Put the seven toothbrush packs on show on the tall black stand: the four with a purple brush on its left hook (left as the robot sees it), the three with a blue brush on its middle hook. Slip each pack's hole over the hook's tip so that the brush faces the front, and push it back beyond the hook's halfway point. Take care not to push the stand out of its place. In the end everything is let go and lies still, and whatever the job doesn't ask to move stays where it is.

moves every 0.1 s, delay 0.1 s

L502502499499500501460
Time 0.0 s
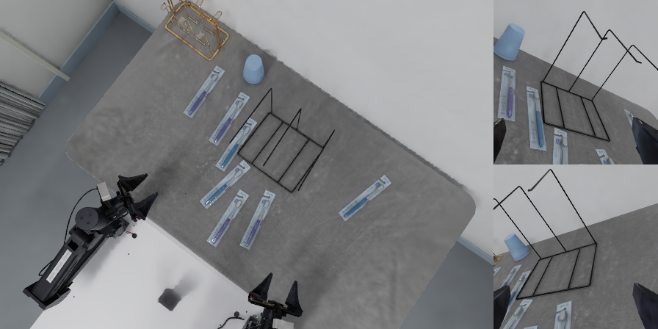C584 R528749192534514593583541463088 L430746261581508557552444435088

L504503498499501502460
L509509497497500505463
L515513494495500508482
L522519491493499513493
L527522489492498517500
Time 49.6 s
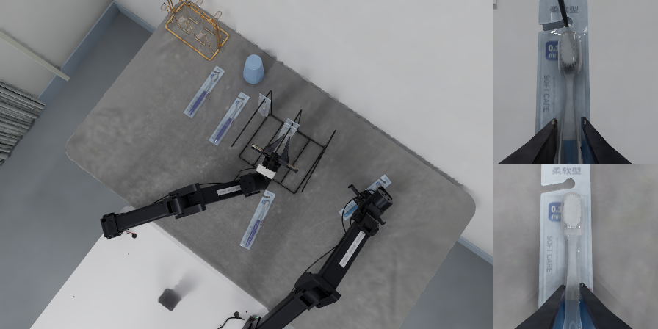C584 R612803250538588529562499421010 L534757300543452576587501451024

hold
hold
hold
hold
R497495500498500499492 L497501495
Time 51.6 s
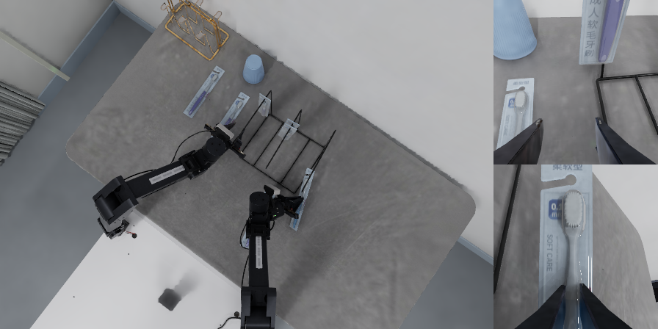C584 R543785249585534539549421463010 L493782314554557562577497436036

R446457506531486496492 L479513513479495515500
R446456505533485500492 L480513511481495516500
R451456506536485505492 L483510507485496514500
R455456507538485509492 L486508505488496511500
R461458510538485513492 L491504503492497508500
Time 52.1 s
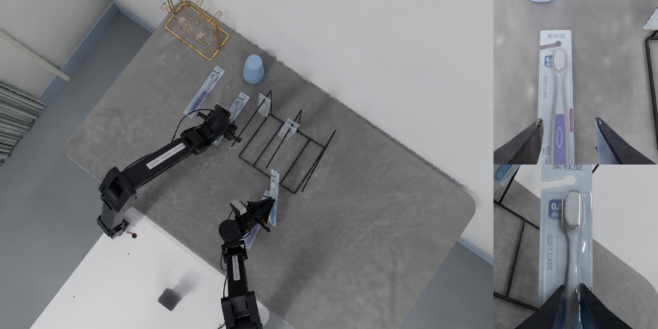C584 R521775250575513565557437448010 L485786320535580548582499443036

R465461511537484515492 L494502502495498505500
R471464511535485516492 L498500500498499502500
R475465511533485517492
R481469511528487515492 L501497501
R484471511524488513492 L501497502
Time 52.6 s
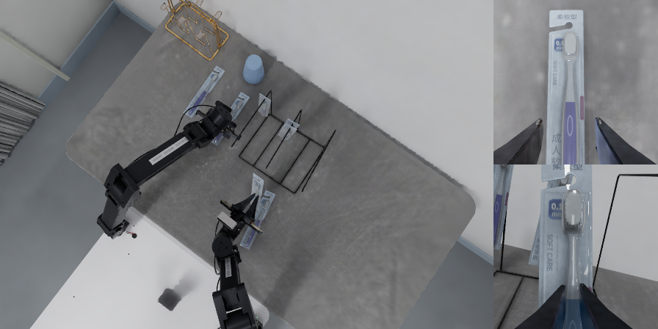C584 R508765254558492581579480442010 L483788320528586543583500445036

R490476511518491510492 L501497502
R494478510514494507492 L501497501
R499481509509496504492 L501497501
R501482509507497503492 L501498501
R501484508506498502492 L501498501
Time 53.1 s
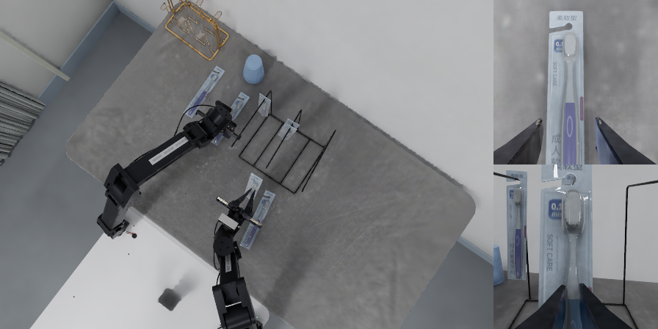C584 R507762258553486584584493446010 L483787321529585543583500445036

R500485507506498502492
R498486505505498501492
R498485503505498501492
R497485502505498501492
R497485502505498501492
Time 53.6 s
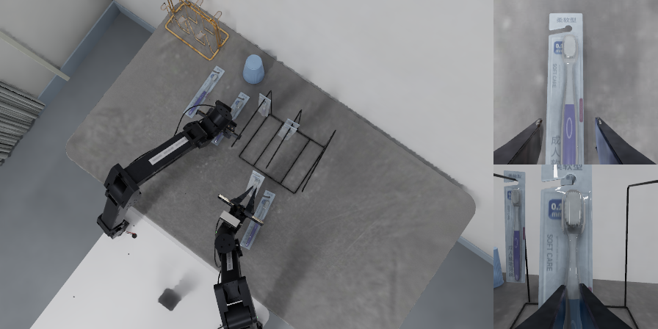C584 R507762259553486583584494445010 L483787321529585544583500445036

R497485502506498501492
R497485502506498501492
R498487501505498501492
R499492500503499501492
R499495500
R500498500
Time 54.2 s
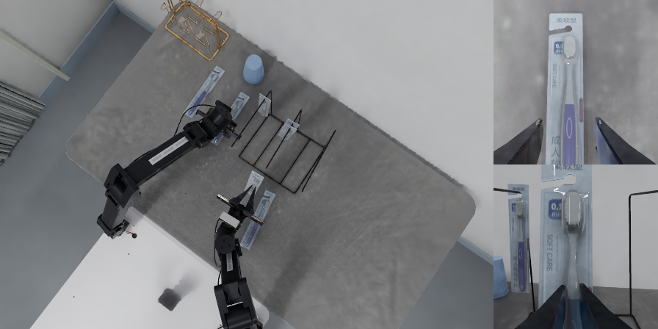C584 R507759260552483584585496447010 L483787321529585544583500445036

hold
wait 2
R502499501497501501492 L502505503
R505500502495502501492 L503510506
R508502503496502500492 L505520510
R509504504497502500492 L504527511
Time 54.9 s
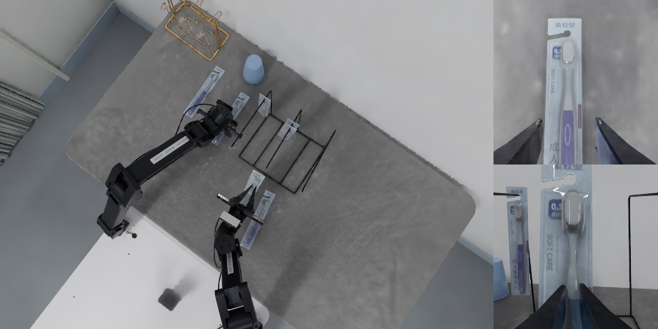C584 R508757260553485583584496446010 L485790323529585544584500445036

R509500507 L504529510
R508498511 L504528508
R506500509 L503523505
R504502507 L502520503
R502505506 L501515501
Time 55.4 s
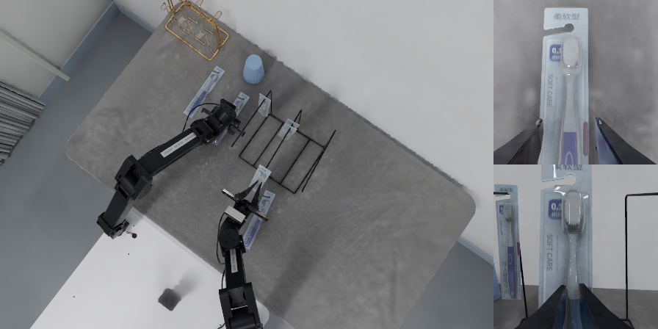C584 R511756264554485583583497445010 L487800326529585545584500446036

R502506506 L499513499
R502506505 L499509499
R503505504 L499507499
R502505503 L499506499
R501505502 L499505499
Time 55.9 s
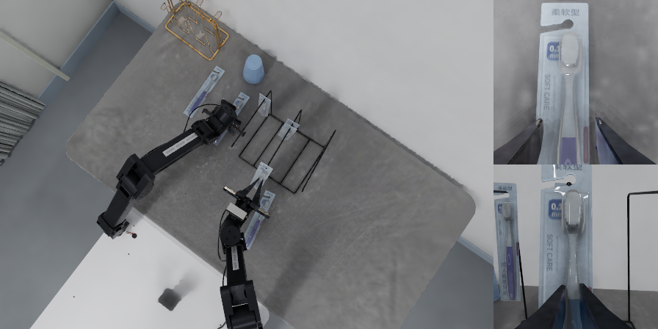C584 R512757266554486583584497445010 L487802326529585545584500446036

R500505501 L499505499
R500505501 L499506499
R501505501 L499504499
R501504501 L499502499
hold
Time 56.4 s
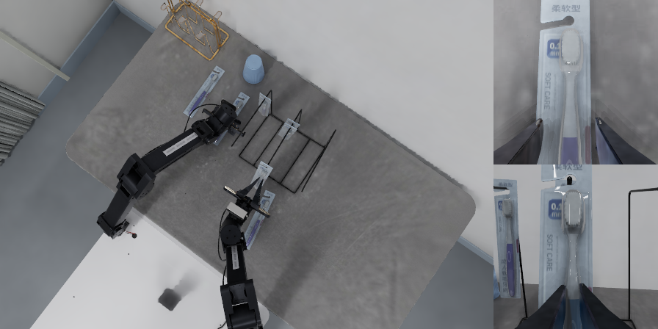C584 R513758266554486583584496445010 L486803326529585544584500445036

hold
hold
R500501502500497501492
R502502504500495502492
R504503506500497501492
R505503507
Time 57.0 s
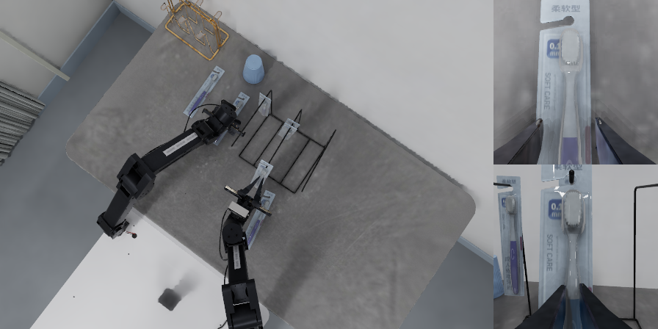C584 R513759267551487585585497448010 L487803326529585545584500445036

R507502511501500499492
R510501515503500499492
R513501519504500497492
R514501522505500496492
R515501523505500496492
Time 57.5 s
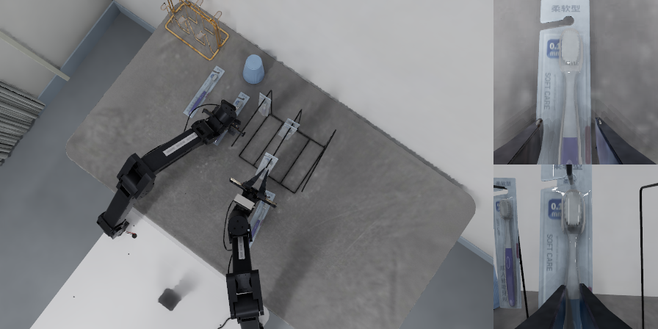C584 R517759275550482584586498448010 L487803326529585544584500445036

R515501523505500496492
R515501523505500496492
R515500523505500496492
R515500523505500495492
R515500524505500495492
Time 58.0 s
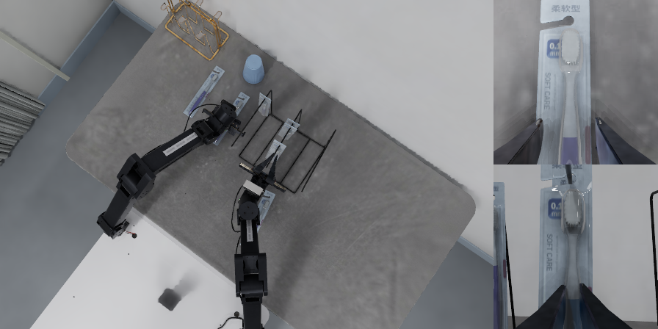C584 R526759288549470582586499448010 L487803326529585544584500445036

R513500522504500496492
R512500520503500497492
R508500515
R506502511
R503502506
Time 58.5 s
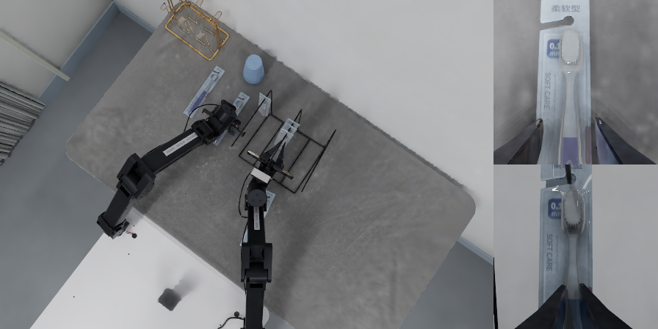C584 R531758296548464580586499448010 L487803326529585544584500445036

R501503502
R501502500
R500502500
R500502500
R501502500
R500502500
R500502500
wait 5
R500501500500500500528 L500500500500500500464
R500501500500500500528 L500500500500500500464
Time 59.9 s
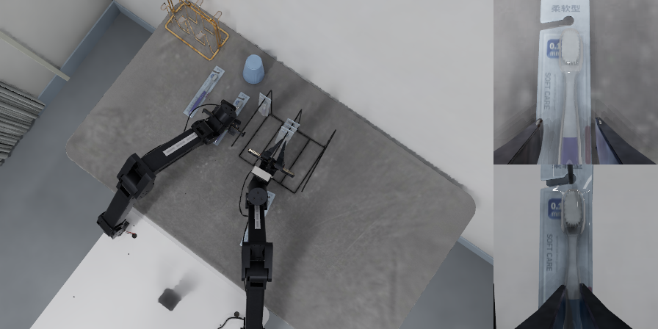C584 R531759297547464580586498448013 L487803326529585544584500445028

R500500500500500500519 L500500500500499500479
L500500500500499500491
L500500500500500500491
L500500501500500500491
hold
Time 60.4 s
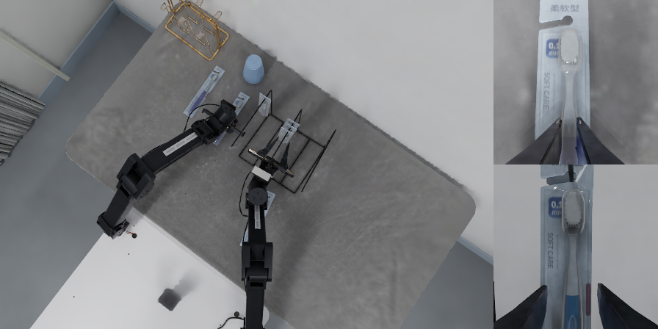C584 R531759297547464581586498448036 L486803326529585544584500445009

R496501494
R492502488
R483503474497500502500
R478503461494500504500
R477508451485500509500 L500494499
R478514447477500513500 L499487497501500500491
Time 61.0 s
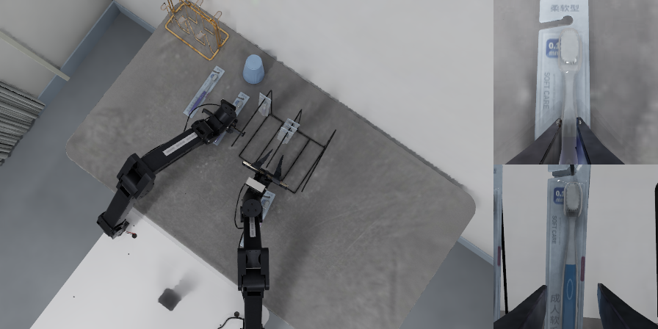C584 R525764285547475584586494450036 L486803326529585544584500445009

R484517449474500515500 L499475488506501497491
R488521453473500515500 L500463481511503494491
R490524457474500515500 L504456475519504490491
R490523459475500514500 L503457471524504487491
R491522460475500514500 L501460467527505485491
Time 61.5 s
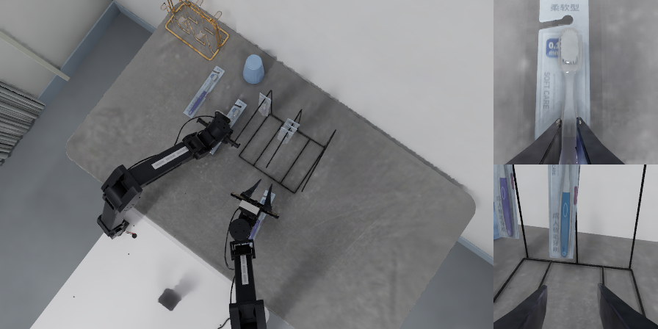C584 R516771260546525585589493454036 L483794312536577553581503441009

R491520461476500514500 L500458466529505483491
R490521460475500515500 L501456467530504482491
R490521458474500515500 L502455466530503482491
R489518457474500516500 L501457466529502483491
R490517457474501516500 L500458465528502483491
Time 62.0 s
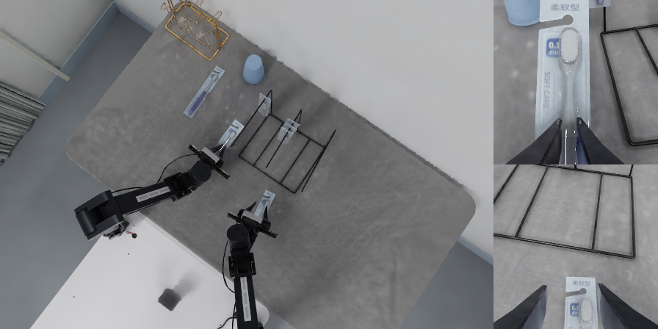C584 R512780243536563569591494458036 L481784294553546571577509436009

R492514462477502514500 L498457466526500483491
R493511467481502511500 L496456466524499482491
R495505478488502508500 L496454470521498480491
R497501487492502505500 L495453474518497479491
R499497496497502502500 L497453484513497478491
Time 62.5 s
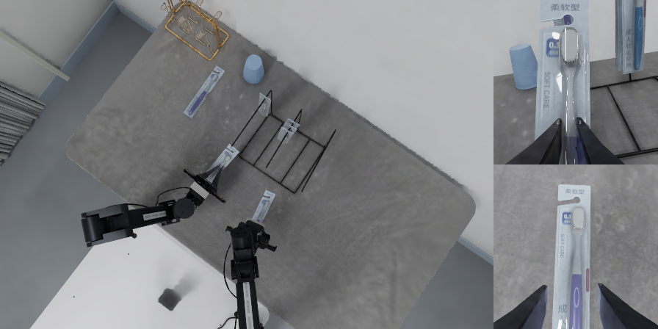C584 R508786227522588542591498458036 L480769275562502579578513438009

R500496500 L499456491509497479491
R501496502 L501468499506498484491
R501495503 L503478504504498489491
R501495503 L503486507502499494491
R501496502 L502489508501499496491
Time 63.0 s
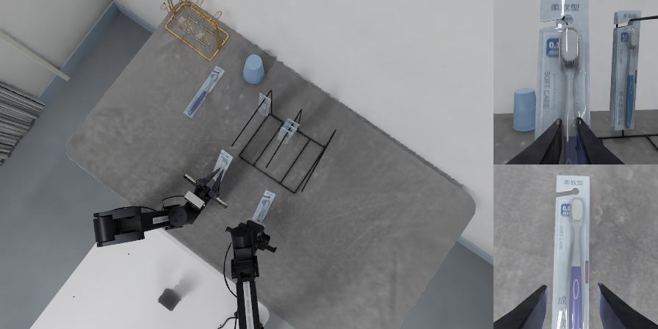C584 R508786226522589541591498458036 L481759274559485580581502441009

R501497501 L502491506
R501498501 L502492504
L501493502
L500493501
L499493500
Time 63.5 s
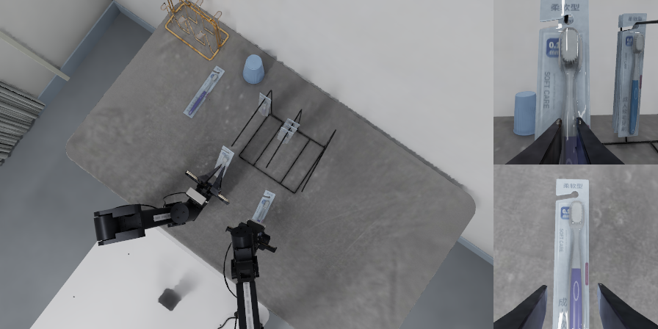C584 R509785227522588542590498457036 L483758276558485580581502441009

L499492500
L499492500
L499492500
L499493500
L499495500
L499497500
hold
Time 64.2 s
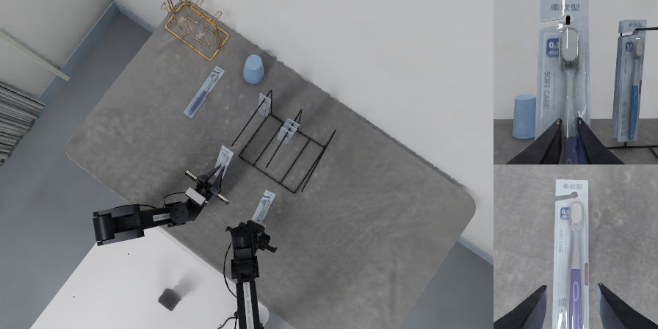C584 R509785227522588542590498457036 L482757277558483580581500441009

hold
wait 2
R502506503 L502499503501498501491
R504512506 L505498506501496502491
R506521508500501500500 L506498508501496502491
R507527508 L505499509500498502491
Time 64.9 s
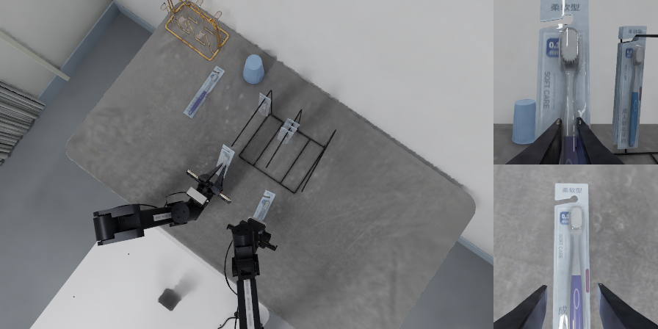C584 R510789229523588542590498455036 L484755278556481580582501443009

R506530507500501501500 L503502508
R504529506 L503503506
R501525504 L505504504
R501520502 L505505504
R500514501 L504505504
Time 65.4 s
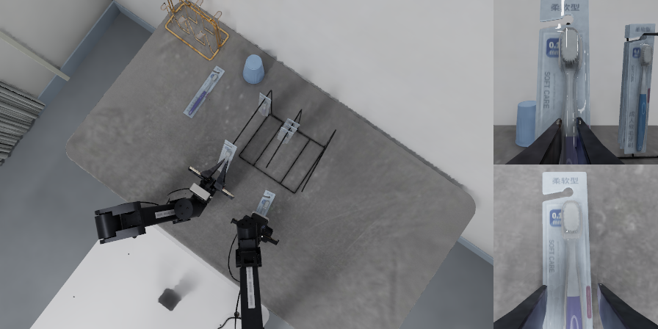C584 R512800231523588542589499454036 L485755281555482581583502444009

R499510500 L503505504
R499507499 L502504503
R499505498 L501503501
R499504497 L501502500
R499504497 L501502500
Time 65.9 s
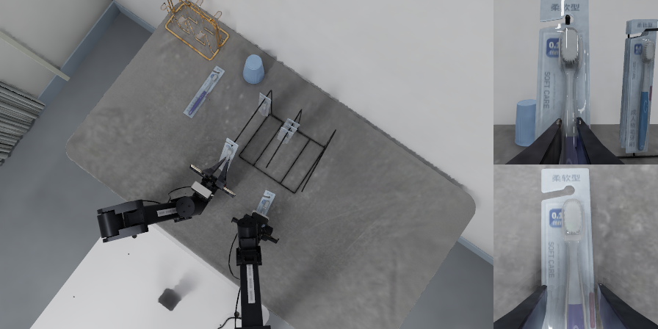C584 R512802232523587543589499454036 L486756282555482581583502444009

R499504497
R499504497
R499503498
hold
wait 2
R500501499499500500465 L502503502
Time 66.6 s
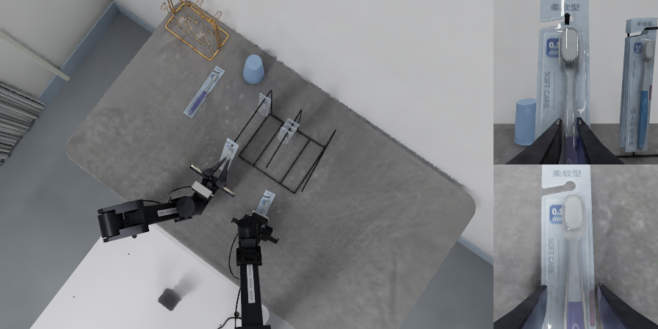C584 R512803232523588543589499454036 L486756282556483581583502444009

R500502499499500500465 L503506504
R501502498499500499480 L504505507
R501501498499500500492 L504504508
R501501498499500500492 L507503512502499499491
R500501498499500500492 L511502515504499497491
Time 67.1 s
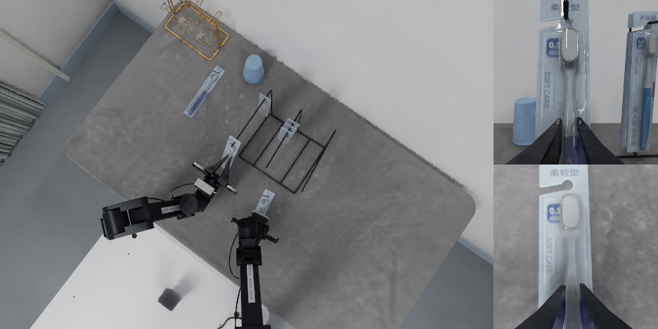C584 R512803232522588543589499455010 L489758285555482581583501444009

R500501498 L513502519505500497491
R501501498 L513502521506500498491
L514502521505500499491
L514501520505500499491
L513501519503500500491
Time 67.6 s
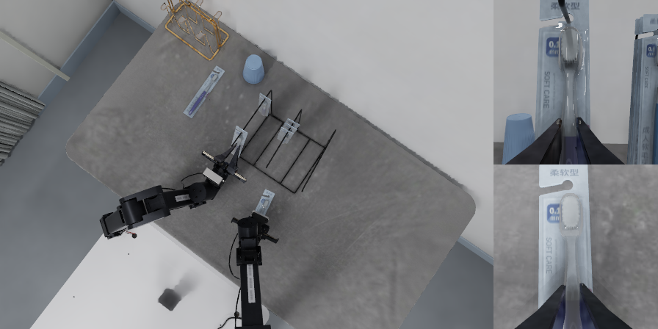C584 R512803232522588543589499455010 L495758294554472580583500444009

L513500519
L514500519502500500491
L515501520503500499491
L515503522505500497491
L517502523507500496491
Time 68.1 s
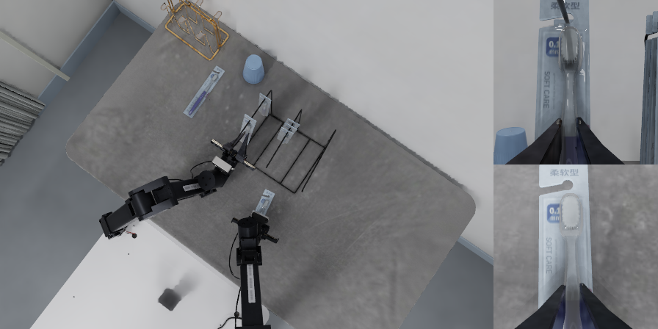C584 R512803232522588543589500455010 L503758305552466578583500444009

L516501522507500497491
L515500521506500498491
L514500520506500498491
L514502520506499498491
L511503515504499499491
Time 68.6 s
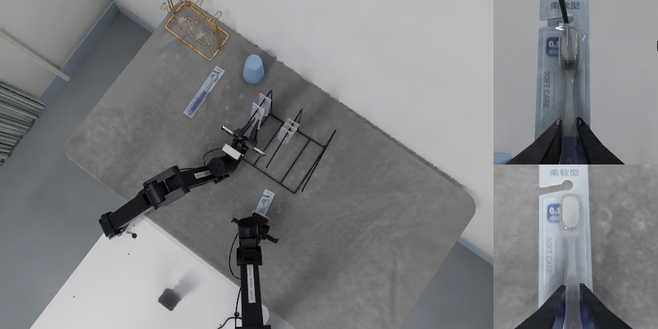C584 R512803232522588543589499455010 L511757316549454574583499444009

L508503510
L504502504
L502503502
L501504501
L500504501
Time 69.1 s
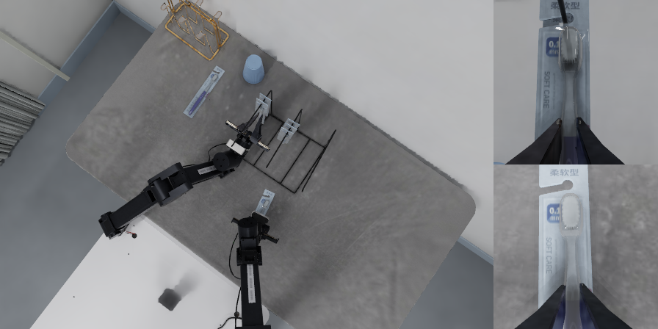C584 R512803232522588543589499455010 L513757318549452573583500444009

L500504501
L500504501
L500503501
L500503501
L501503500
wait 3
R499494500 L501500499499500501527
R498488500501500499492 L501500499499500501527
